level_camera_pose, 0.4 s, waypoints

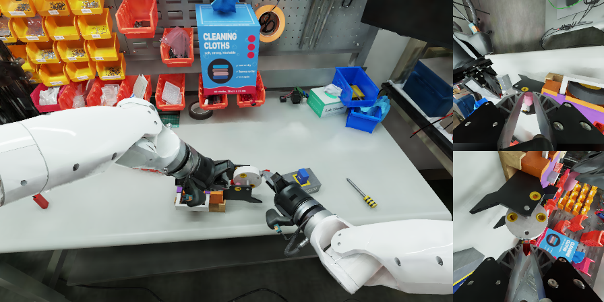R 114 535 421, -42 27 86, -50 -87 3, 11. L -8 520 372, 49 84 22, -87 50 5, 13. Camera 658, 0 73 69, 100 0 0
R529634355458527586450413503011 L498630343549584522413550505013

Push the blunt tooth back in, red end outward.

R527635355458527586450413503000 L498630343549584522413550505000
